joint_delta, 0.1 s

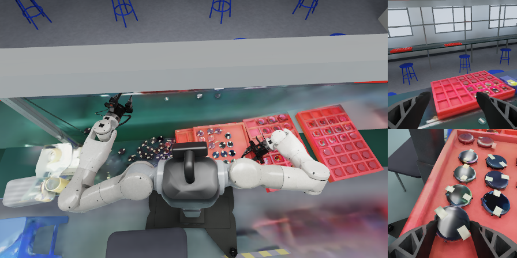R joints 12 8 -45 -96 29 -35 73, 181 -335 101, -22 68 -70, 95 30 0, 39. L joints 129 -20 -126 -118 -68 11 -1, 496 341 359, 95 -28 -15, -29 -95 -8, 57. Camera -195 0 1253, 46 -3 -89, -6 -100 0

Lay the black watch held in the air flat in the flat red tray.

R500500500500500500500461 L470482581527447459629501
